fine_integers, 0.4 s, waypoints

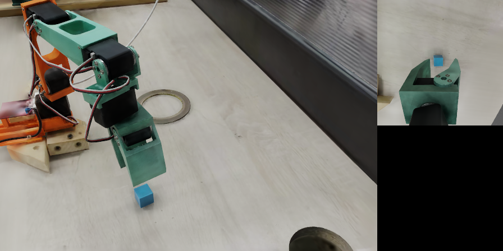R 103 -159 68, 5 -8 -100, 30 -95 10, 35. Camera 94 -456 367, 17 75 -63, 97 -22 0
10270,-15901,6844,30139,4644,555,3465

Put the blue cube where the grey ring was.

10285,-15936,6852,30234,4537,500,3504
